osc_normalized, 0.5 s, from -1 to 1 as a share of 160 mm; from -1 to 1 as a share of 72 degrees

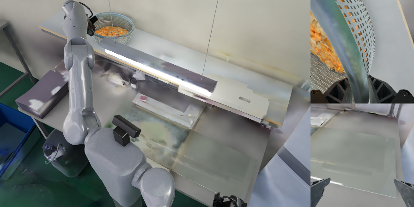R 256 -407 165, 76 28 -58, 36 -93 2, 82. L 474 657 453, 51 26 -82, -85 33 -42, 16. Camera -257 -386 1325, 49 39 -78, 62 -78 0

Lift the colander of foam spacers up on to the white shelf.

[0.000, 0.000, 0.000, 0.000, 0.000, 0.000, -0.99, 0.026, -0.011, -0.050, 0.004, 0.005, 0.003, 1.00]
